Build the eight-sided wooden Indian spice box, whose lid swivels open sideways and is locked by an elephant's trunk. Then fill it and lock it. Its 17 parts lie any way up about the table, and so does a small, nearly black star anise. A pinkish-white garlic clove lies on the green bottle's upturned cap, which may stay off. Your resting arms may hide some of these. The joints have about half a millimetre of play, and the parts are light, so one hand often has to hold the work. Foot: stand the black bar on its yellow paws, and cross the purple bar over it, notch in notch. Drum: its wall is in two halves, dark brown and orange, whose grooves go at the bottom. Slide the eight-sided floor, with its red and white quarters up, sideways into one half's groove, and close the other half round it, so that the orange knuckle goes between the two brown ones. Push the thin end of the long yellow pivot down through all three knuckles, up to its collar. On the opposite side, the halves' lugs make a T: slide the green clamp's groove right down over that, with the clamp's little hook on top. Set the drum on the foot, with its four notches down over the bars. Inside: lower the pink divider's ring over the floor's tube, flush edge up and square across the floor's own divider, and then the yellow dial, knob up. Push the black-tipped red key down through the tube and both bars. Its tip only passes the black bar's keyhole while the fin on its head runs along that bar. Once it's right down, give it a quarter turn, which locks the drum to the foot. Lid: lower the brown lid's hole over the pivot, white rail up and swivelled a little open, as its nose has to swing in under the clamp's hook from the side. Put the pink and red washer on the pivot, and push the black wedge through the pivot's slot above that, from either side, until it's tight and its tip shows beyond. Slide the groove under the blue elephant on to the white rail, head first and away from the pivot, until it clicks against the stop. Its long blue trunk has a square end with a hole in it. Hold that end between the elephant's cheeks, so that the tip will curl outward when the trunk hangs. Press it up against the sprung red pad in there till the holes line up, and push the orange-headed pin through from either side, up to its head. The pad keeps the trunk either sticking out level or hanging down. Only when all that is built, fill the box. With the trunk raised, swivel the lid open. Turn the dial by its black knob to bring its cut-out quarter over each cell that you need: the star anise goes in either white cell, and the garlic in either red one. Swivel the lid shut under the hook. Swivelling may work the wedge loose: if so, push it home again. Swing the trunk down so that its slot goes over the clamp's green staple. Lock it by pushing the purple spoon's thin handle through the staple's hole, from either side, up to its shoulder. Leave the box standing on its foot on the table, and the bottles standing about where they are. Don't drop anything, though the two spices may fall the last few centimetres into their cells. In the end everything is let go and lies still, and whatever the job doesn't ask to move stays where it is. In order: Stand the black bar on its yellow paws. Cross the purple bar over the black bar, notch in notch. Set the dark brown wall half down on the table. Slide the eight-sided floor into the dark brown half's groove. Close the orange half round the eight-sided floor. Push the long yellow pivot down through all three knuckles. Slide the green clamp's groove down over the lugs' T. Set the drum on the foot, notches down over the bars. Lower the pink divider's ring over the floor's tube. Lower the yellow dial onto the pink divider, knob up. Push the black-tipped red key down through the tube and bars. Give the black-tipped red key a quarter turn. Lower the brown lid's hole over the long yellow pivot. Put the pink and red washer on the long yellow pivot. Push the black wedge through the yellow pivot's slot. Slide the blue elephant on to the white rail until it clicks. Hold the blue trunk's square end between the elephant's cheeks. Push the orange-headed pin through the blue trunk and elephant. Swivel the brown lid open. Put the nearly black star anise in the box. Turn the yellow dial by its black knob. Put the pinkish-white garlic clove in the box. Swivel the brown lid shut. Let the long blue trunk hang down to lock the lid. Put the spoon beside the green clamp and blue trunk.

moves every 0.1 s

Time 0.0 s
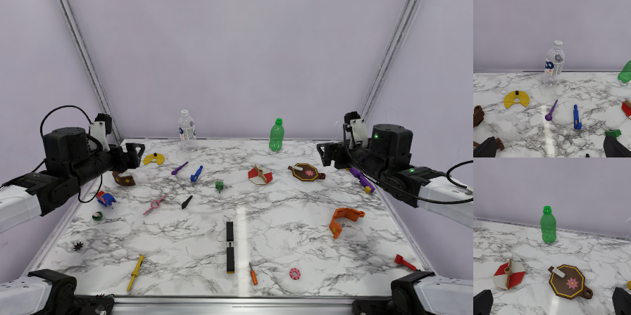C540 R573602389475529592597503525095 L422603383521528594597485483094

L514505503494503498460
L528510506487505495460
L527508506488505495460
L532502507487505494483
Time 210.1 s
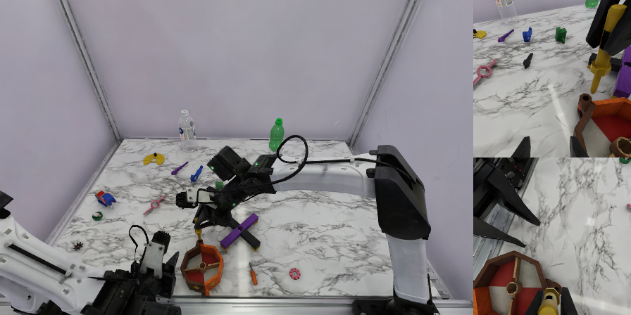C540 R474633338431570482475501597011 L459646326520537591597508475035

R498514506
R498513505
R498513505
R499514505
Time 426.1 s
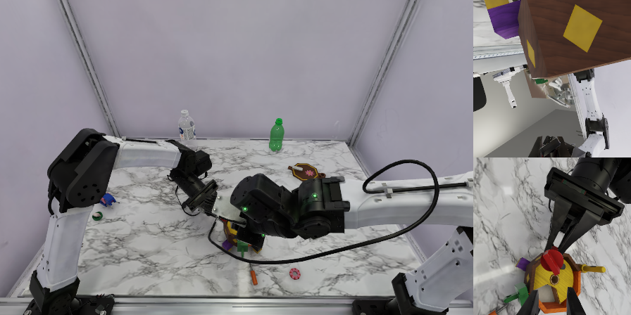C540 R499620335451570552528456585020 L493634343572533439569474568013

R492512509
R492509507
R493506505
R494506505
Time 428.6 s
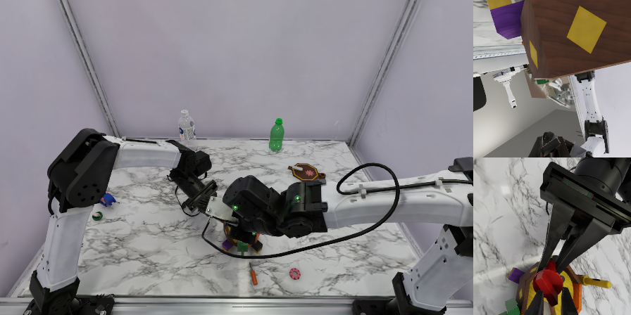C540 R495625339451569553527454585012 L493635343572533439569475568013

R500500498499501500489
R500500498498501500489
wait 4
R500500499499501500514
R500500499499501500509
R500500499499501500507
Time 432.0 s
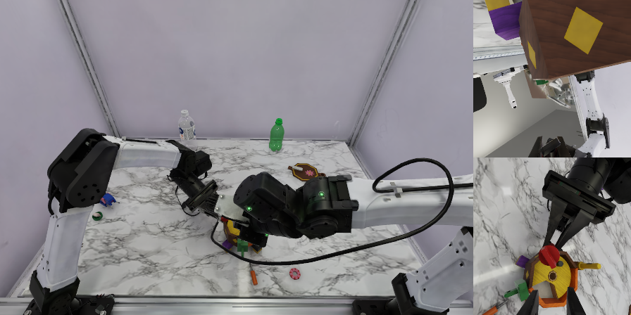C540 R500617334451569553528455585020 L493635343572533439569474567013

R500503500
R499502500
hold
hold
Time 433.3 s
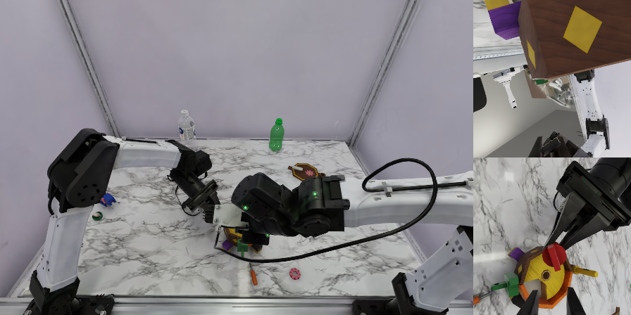C540 R500620335453572550506446584020 L493634343572533439569474567013

R493498504506481488500
R493496504505481488500
R494496504505481488500
R494496503503485491500
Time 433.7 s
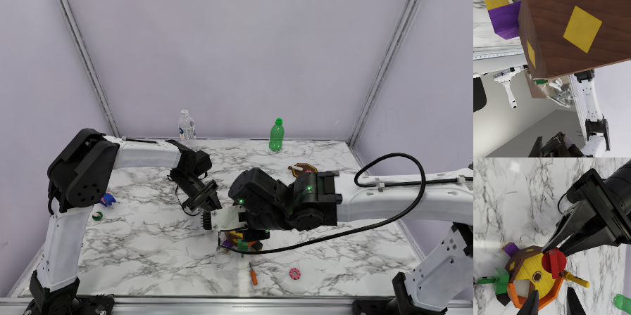C540 R499621336453574548487441580020 L493634343572533439569474567013

R496497501502489494500
R497497499500493496500
R497496499499496498500
R497495500499497499500
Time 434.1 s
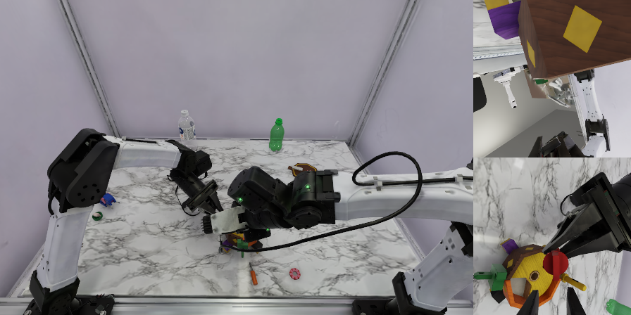C540 R499622336453575547481440577020 L493634343572533439569474567013

R497495500
R497495500
R499497501
hold
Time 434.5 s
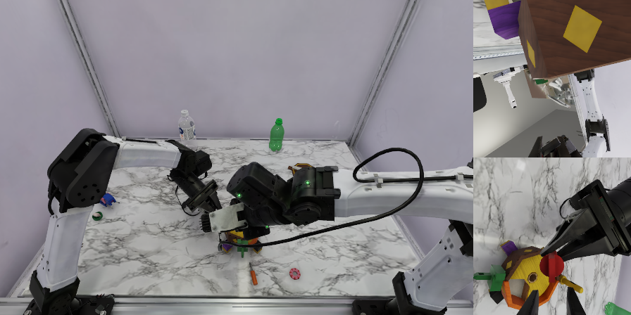C540 R498620336452575545479440577020 L493634343572533439569474567013

hold
hold
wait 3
R497503503
R495506505
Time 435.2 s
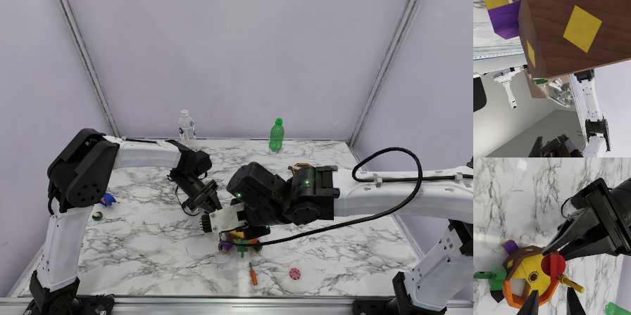C540 R498621336453576545478441578020 L493634343572533439569474567013

R494508506
R494505505
R493503504
R493503504
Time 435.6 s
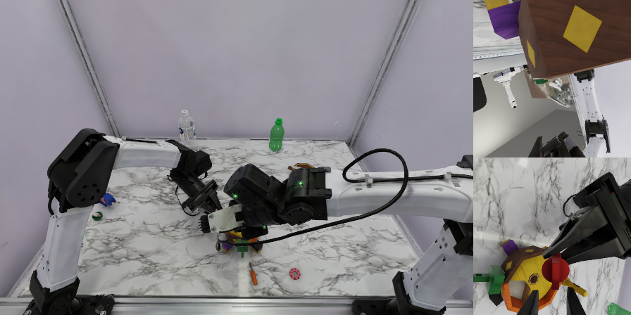C540 R497623338454577545478442578020 L493634343572533439569474567013

R492505505
R492506506
R494505504
R495502502
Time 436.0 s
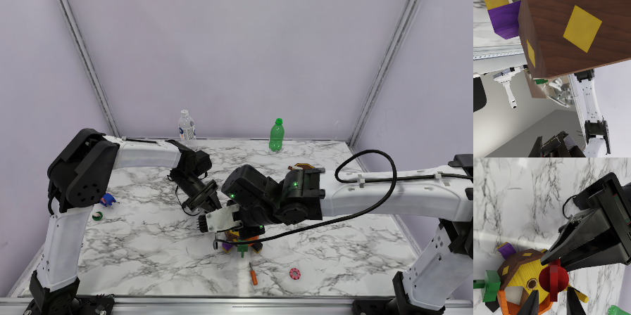C540 R496625339454577545478441578020 L493634343572533439569474567013

R496500501
R497500501
R497500500
R497500500
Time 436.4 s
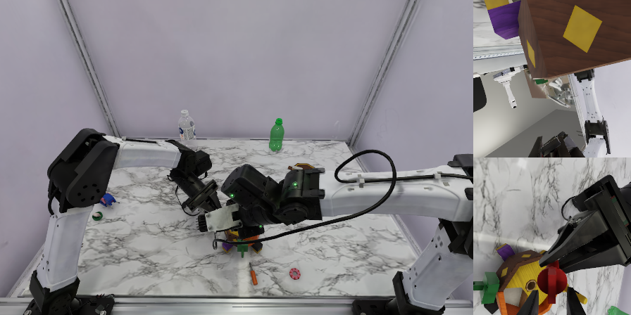C540 R496624339453576545479441578020 L493634343572533439569474567013

R498501500
hold
R501503500
R502504499
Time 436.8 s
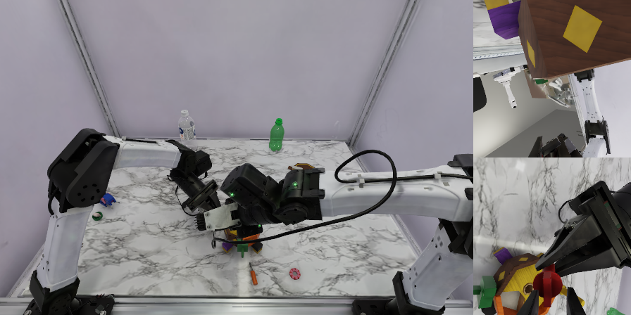C540 R495624339452575545480440578020 L493634343572533439569474567013

R502504499
R503505499
R503504499
R502503499
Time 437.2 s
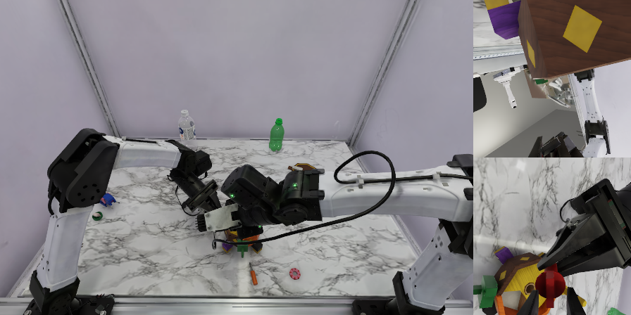C540 R495625339452575545479440578020 L493634343572533439569474567013

R501501500
hold
hold
R501500500500500499480
R501500500500500499480
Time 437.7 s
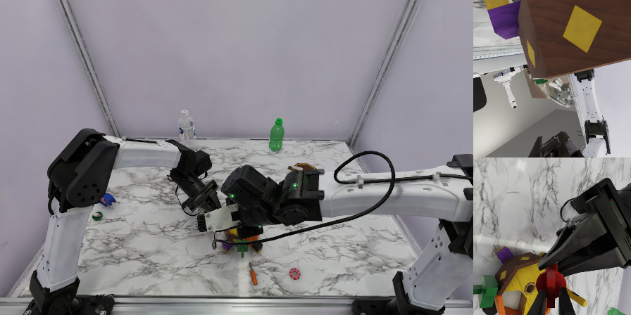C540 R495625339452575545479440577007 L493634343572533439569474567013

R501500500500500499491
hold
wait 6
L500500500500500500522
L500500500500500500522
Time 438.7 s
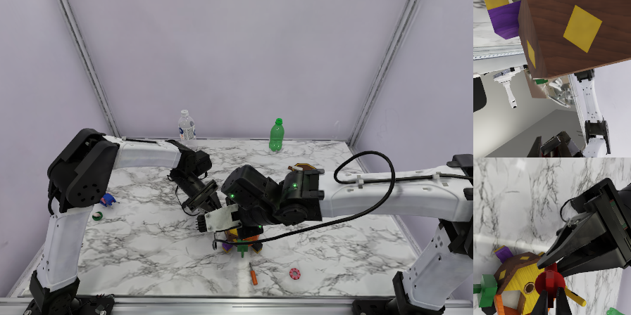C540 R496625339453576545478441577005 L493634343572533439569474567024

L500500500500500500519
R497496501
R494493502501501504496
R494493502501501504496
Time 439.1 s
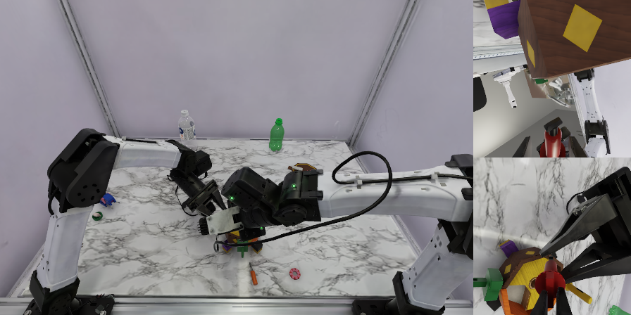C540 R497627339455578544476442578005 L493634343572533439569474567033

R494493502501501504496 L499500500
R494493502501500504496 L499500501
R494493501501500504496 L495498504
R496495501 L491496507
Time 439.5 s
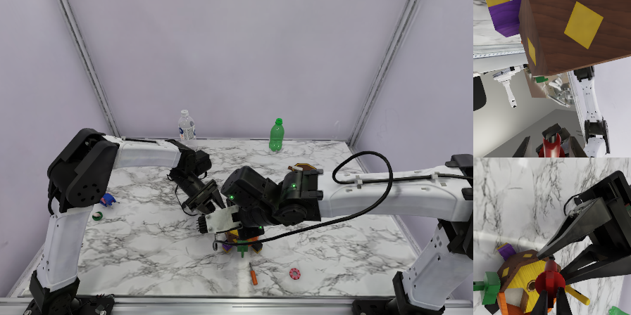C540 R496626339454577545478441578005 L493633344572533439569474568033

R498496500 L485494513
R499497500 L480496515
L484501510506503502500
L490508503512506502500
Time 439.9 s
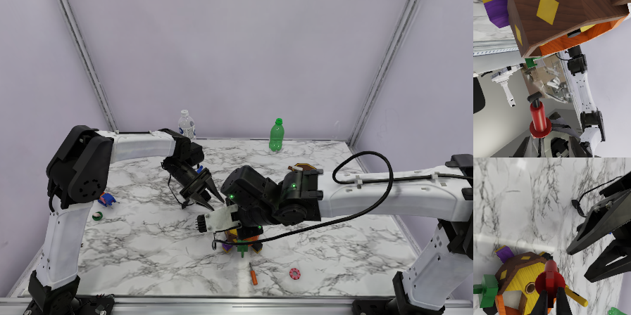C540 R495625339453576545479441578005 L489628349574533441567469567033

L495511499519508503500
L498509500525508502500
L500504504529508501500
L502499507533508500500
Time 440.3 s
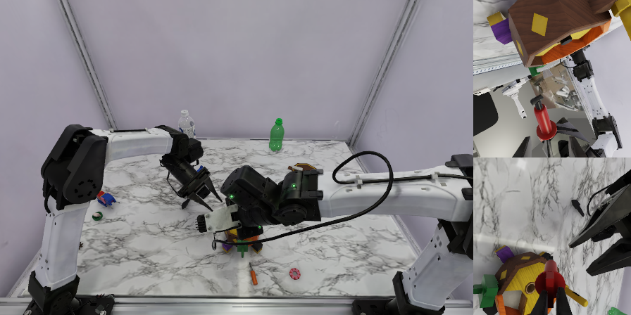C540 R495625339453576545479441578005 L487628351572543445570458558033

L503499510534507500500
L505501512534507500500
L506500515534506500500
L506498517534505500500
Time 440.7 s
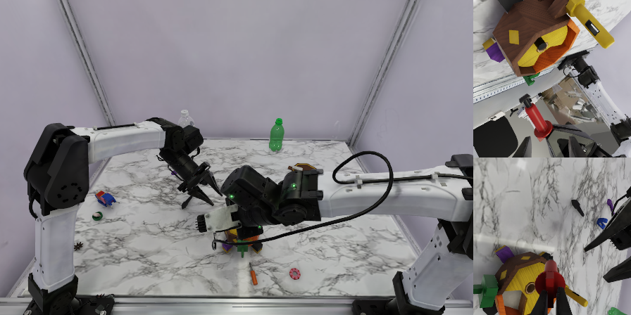C540 R495625339453576545479441578005 L488625354570555455571444542033

L506495519534504500500
L507492521535503500500
L507489522535502500500
L508487524535501500500
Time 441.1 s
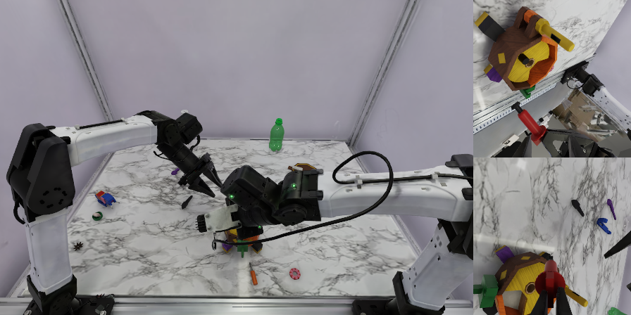C540 R495625339453576545479441578005 L488621358571564469571434525033

L508484526535500499500
L508482527535500499500
L508478528535499499500
L508475528535498499500
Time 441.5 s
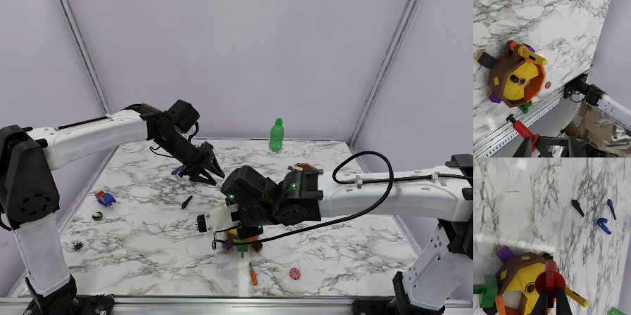C540 R495625339453576545479441578005 L489614363572568487570428507033

L508470529536497498500
L508466530536496497500
L507463530536495497500
L507462530536494497500
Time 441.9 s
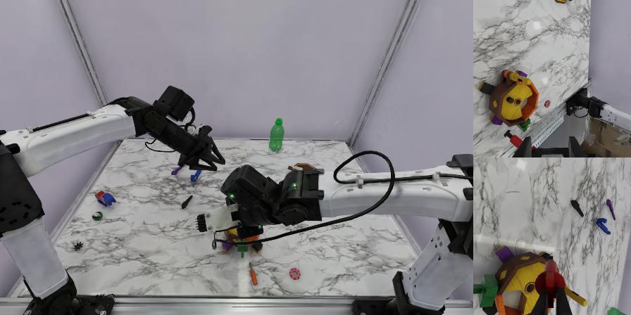C540 R495625339452576545479441578005 L489605368574567507567427490033

L507465530536492497500
L507467530536491496500
L507478530535489496500
L507490529534487497500
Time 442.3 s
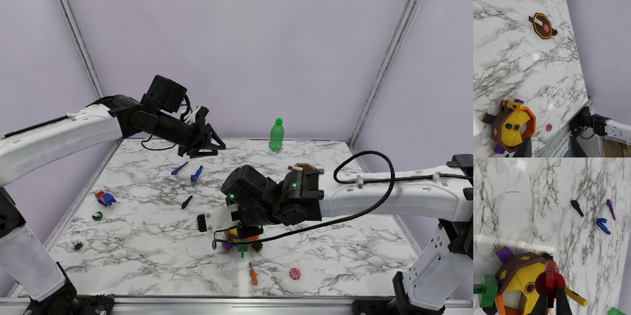C540 R495625339452576545479441578005 L490596373575559528566429474033

L508511527531486497500
L509524525530485497500
L506531520527485496500
L504529516526485495500
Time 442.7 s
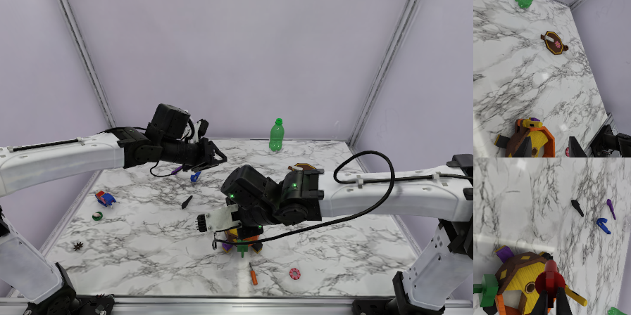C540 R495625339453576545479441578005 L490610374571555544570436469033

L502516514524487494500
R501502502496504500496 L498510510523487492500
R502503504493508501496 L494508506521487492500
R503504506490511502496 L491512501520487492500
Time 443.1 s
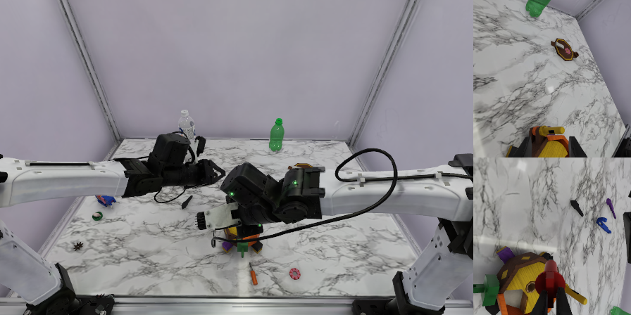C540 R495623339452576544482442580005 L488621372568549555572439466033

R505509508488514501496 L488514497518488492500
R507515508487515499496 L484514495517488492500
R507519507486515498496 L481512492517487491500
R507522507486515498496 L478509489517488491500
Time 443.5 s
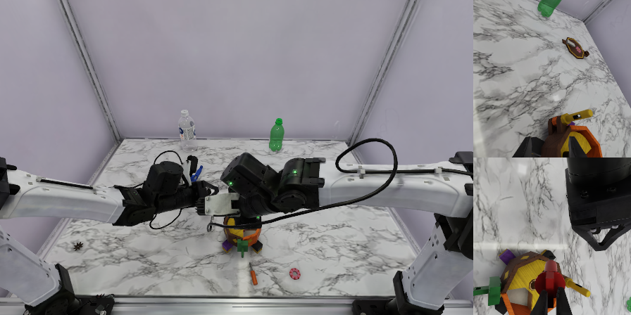C540 R496622342455579542495451587005 L483633366564544562574442465033

R508522507486515498496 L477506487517489490500
R507521507487515498496 L474504486516489490500
R505518505490511498496 L481494493514490490500
R505518504490512497496 L484493489514493492500
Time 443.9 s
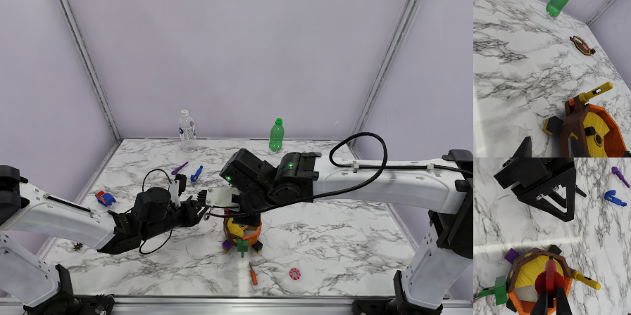C540 R497623343459582540507459591005 L476641360563539568574443464033

R506519504489513497496 L485494485514495493500
R507519506488515497496 L481505475514497495500
R507519506490511497496 L484502482512497496500
R509519506488514497496 L497500482513502499500
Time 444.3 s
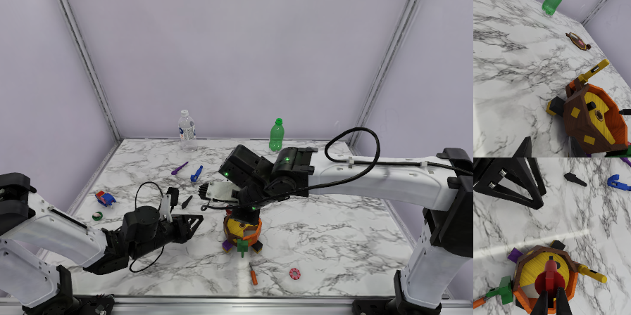C540 R498624345462585537518467593005 L473645352565534568572444459033

R509519506487516497496 L508501481513507502500
R507518505488514497496 L508503482511506503500
R508520505487516497496 L513509479510509506500
R511521504486518497496 L519508480510512506500
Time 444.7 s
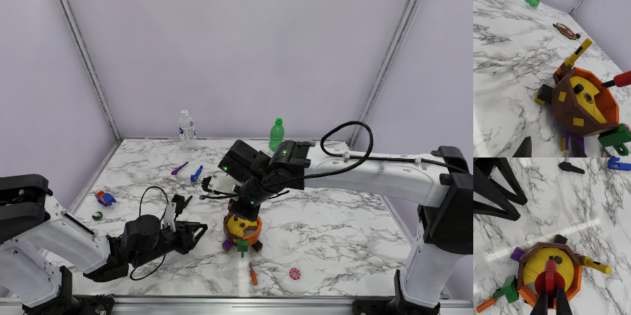C540 R500624346466588533531477592005 L477648346570533563570450448033

R509520504488515496496 L517506484509510505500
R510519504488516496496 L520505483509511505500
R510519504488516496496 L522499485510511502500
R510519503488516496496 L523497486509510501500
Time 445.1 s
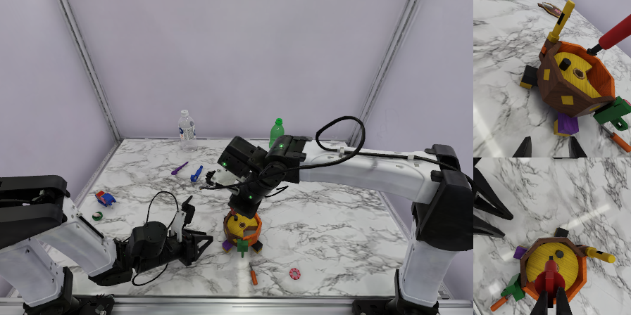C540 R501625348470590530544486589005 L482652340575538554566458438033

R512519504487518496496 L520499487509509501500
R512519504487518496496 L517497489508508500500
R511519503488516495496 L514496492508506499500
R512519503487518495496 L511494496507503498500
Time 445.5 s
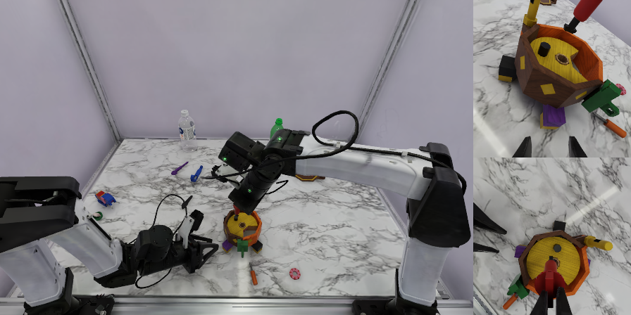C540 R503625350473593526557494582005 L486655336579540547561462431033

R513520502487519495496 L508492499506501497500
R511520501489515495496 L506490501506499496500
R510522500491511495496 L505491502505499496500
R507523500493507495496 L505491503505498496500
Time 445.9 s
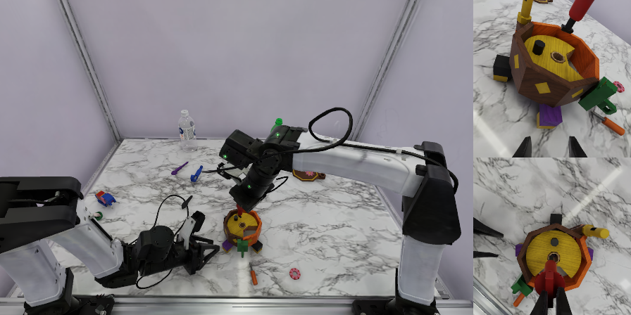C540 R505626350476595522567499574005 L486655335579540546560463429033

R506525500495505495496 L505491503505498496500
R506526501495504494496 L504491503505498496500
R506526500496503494496 L503491504504498497500
R506526501496502494496 L501492505503498497500
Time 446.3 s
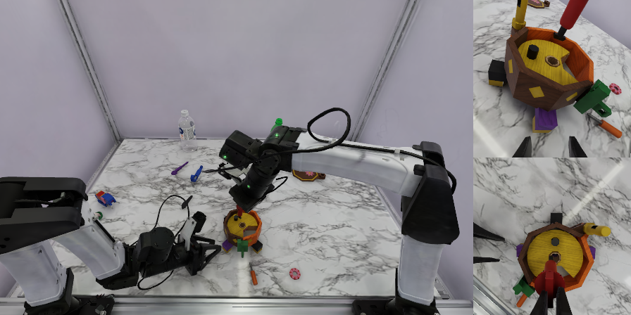C540 R505627350477595521570501572005 L488653335580537547559464428033

R506524500496502494496 L500495504
R506524500496501494496 L500498502
R506524500497501494496
R506524500497501494496 L499502499
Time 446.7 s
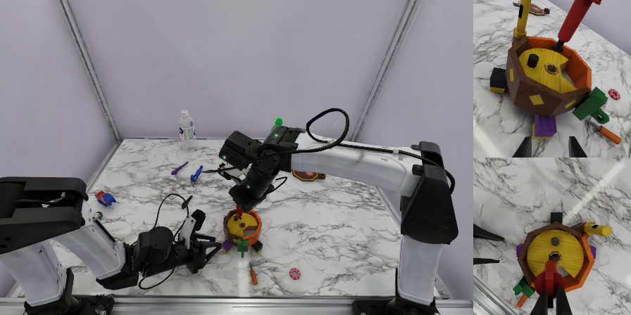C540 R505627350477595521570501571005 L488652336580534549559464428034

R506522501497501494496 L499502499
R505516501498501496496 L499502499
R502506501 L499502499
L499502500
